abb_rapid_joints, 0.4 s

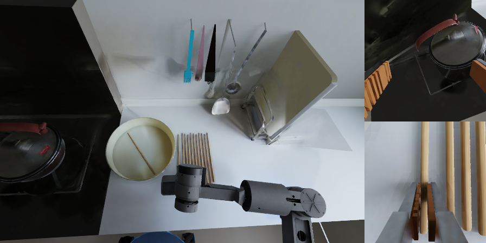R joints -143 -77 94 -107 87 82, 375 -132 16, 44 1 -90, 1 -100 -1, 5. L joints -113 14 -107 -110 118 -6, 280 491 409, 77 -2 -64, -34 -86 -38, 68. Camera 202 -100 713, 54 -7 -84, -5 -100 5
T_ROB_R: MoveAbsJ [-142.6,-77.3,94.3,-107.1,87.2,81.8], vmax, fine, tool0;
T_ROB_R: g_MoveTo 4.9;
T_ROB_L: MoveAbsJ [-113.0,13.9,-106.8,-110.1,118.3,-5.9], vmax, fine, tool0;
T_ROB_L: g_MoveTo 67.9;

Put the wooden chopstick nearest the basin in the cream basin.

T_ROB_R: MoveAbsJ [-138.2,-77.4,93.8,-102.8,87.9,81.2], vmax, fine, tool0;
T_ROB_R: g_MoveTo 0.0;
T_ROB_L: g_MoveTo 67.3;
